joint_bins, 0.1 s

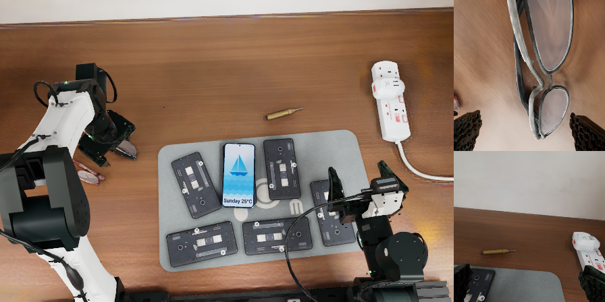R joints -3 2 1 -4 -7 -4, 244 -236 175, 99 10 -9, 10 -99 6, 88. L joints 4 117 82 -58 0 -46, 362 281 33, -4 -1 -100, 78 -63 -3, 69. Camera 35 20 886, 34 0 -94, -3 -100 -1

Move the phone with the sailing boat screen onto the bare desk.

128 128 128 128 128 128 255 121 127 135 120 128 129 255
